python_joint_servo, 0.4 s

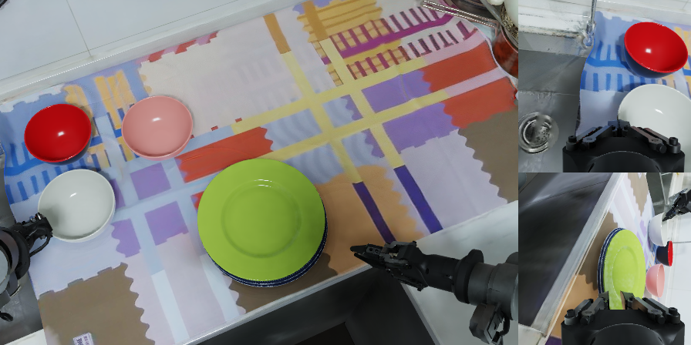R joints -5 -10 -86 121 -36 2 18, 336 -248 85, 65 55 -53, 40 34 85, 19. L joints -8 -38 63 -88 -115 22 -33, 611 222 47, 57 -17 -81, 0 -98 20, 3. Camera 132 12 1004, 39 -16 -90, -39 -92 0
right.servo_j([-0.084, -0.180, -1.495, 2.106, -0.634, 0.033, 0.316])
right.gripper.move(0.019)
left.servo_j([-0.137, -0.655, 1.107, -1.539, -2.006, 0.376, -0.577])
left.gripper.move(0.003)

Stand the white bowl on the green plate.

right.servo_j([-0.100, -0.314, -1.479, 2.143, -0.672, 0.109, 0.336])
right.gripper.move(0.020)
left.servo_j([-0.187, -0.625, 1.081, -1.593, -2.049, 0.417, -0.623])
left.gripper.move(0.000)
